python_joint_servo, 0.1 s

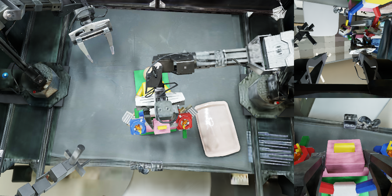R joints 3 23 -14 44 87 -101, -176 -27 191, -69 -12 -72, -17 99 0, 53. L joints 54 4 37 -68 106 135, 53 194 216, -89 -45 -8, 45 -89 -1, 70. Camera -292 25 909, 28 0 -96, 5 -100 1
right.servo_j([0.046, 0.404, -0.242, 0.773, 1.513, -1.758])
right.gripper.move(0.053)
left.servo_j([0.947, 0.065, 0.652, -1.183, 1.842, 2.361])
left.gripper.move(0.070)

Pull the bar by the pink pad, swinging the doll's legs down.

right.servo_j([0.155, 0.389, -0.227, 0.630, 1.422, -1.659])
right.gripper.move(0.013)
left.gripper.move(0.071)
